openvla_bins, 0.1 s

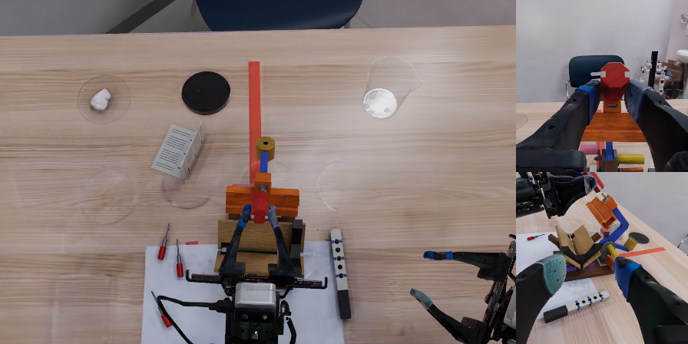R 194 120 624, -91 -38 19, 41 -90 15, 40. L 2 45 629, 4 -100 3, 100 4 0, 20. Camera 814, 0 -33 -94

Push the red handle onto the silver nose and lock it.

128 128 128 128 128 128 106 128 128 129 130 128 128 21
